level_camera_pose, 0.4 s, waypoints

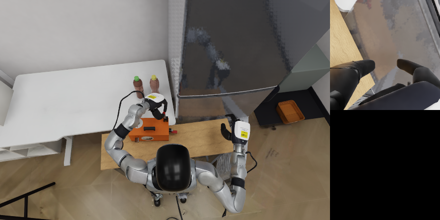R 326 900 404, -40 51 76, 33 -69 64, 39, tips -19 96 190, -20 149 198, -18 101 111, -37 101 107, -57 105 101. L -10 911 458, 49 85 -22, 38 2 93, 15, tips 10 105 187, 11 135 191, 12 102 112, 31 108 109, 50 113 101. Camera 1120, -1 89 46, 100 1 0
R582725351460551576533431564039t500500500i500500500m500500500r500500500l500500500 L497728364549585478538502593015t500500500i500500500m500500500r500500500l500500500

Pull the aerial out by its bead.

R582725351460551576533431564046i500499500 L502727365548585480538500593000
